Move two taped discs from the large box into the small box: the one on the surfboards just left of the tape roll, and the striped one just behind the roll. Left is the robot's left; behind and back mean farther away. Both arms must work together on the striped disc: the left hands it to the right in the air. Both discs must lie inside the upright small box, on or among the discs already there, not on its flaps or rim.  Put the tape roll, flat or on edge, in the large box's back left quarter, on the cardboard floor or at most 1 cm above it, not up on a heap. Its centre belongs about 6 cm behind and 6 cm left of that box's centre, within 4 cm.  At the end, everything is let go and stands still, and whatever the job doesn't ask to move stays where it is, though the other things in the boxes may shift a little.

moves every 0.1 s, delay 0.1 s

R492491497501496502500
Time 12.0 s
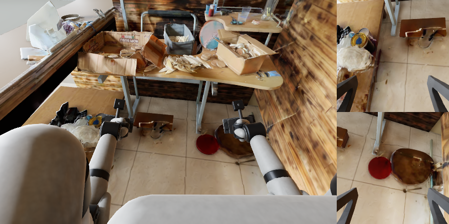C545 R583655384513565575597478503089e575603265 L442655382484565574598521502089e455604265

R481481494503491504500 L499498501
R473470490504485506500 L499498501
R467471484503482508500
R466470482503482508495
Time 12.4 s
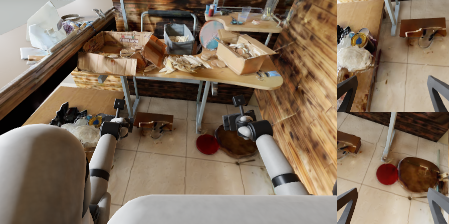C545 R577645382499561579597483514089e579603261 L442655382484565574598521502089e455604265

R466468483504482508495
R466466483504482508495
R468466483504482507500
R467466483504482507500
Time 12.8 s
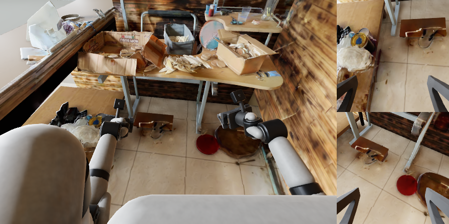C545 R563631376473555579592492537083e587602253 L442655382484565574598521502089e455604265

R467467483504482508500
R467465483505482508500
R467464483505482508500
R466464483505482508494
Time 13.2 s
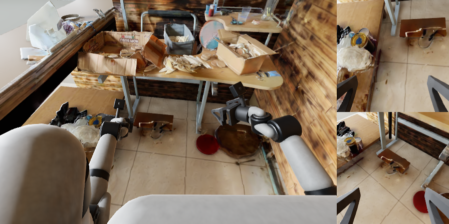C545 R551616370449546573581499558083e592600250 L442655383484565574598521502089e455604265

R466464484505482508494
R466464484505482508495
R467462484505482507500e512490507
R467459484506482507500e512488510
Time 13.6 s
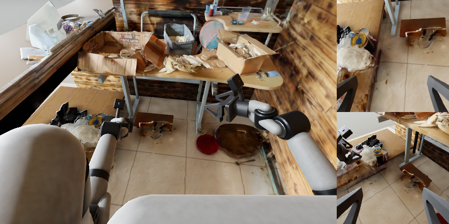C545 R538604364428535560565504576076e595598250 L442655383484565574598521502089e455604265

R467459484506481507500
R466461483505481508495
R466461483505481508495
R466460483506482508495
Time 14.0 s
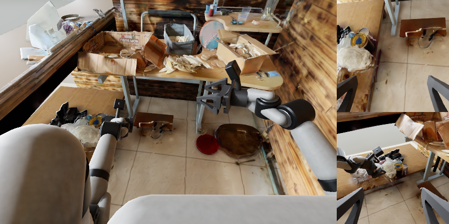C545 R526588358413524543545504589072e598594255 L442655383484565574598521502089e455604265

R467460484506482509500
R474468487505485507500e502491517
R481476491504489505500e504490514
R491488494502495502500
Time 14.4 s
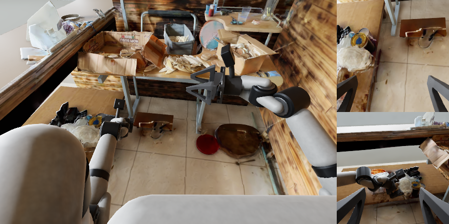C545 R515574353404511525525501597069e598592262 L442655382484565574598521502089e455604265

R496496496
R498499497
R498500498
R498500498
R498500497
R498500498
hold
R499500499
